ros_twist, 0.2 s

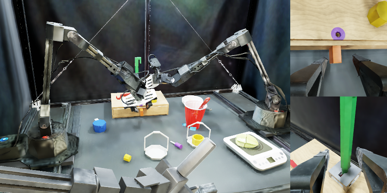R 356 64 137, 74 65 -18, 66 -75 -1, 37. L 183 78 60, 63 -25 -74, -7 -96 27, 35. Camera -745 287 525, 90 -21 -39, -23 -97 1

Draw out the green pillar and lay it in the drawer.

right_twist: {linear: {x: 0.002, y: -0.001, z: 0.002}, angular: {x: 0.00, y: 0.00, z: 0.00}}
right_gripper: {position: 0.038}
left_twist: {linear: {x: 0.017, y: -0.006, z: -0.018}, angular: {x: 0.00, y: 0.00, z: 0.00}}
left_gripper: {position: 0.036}
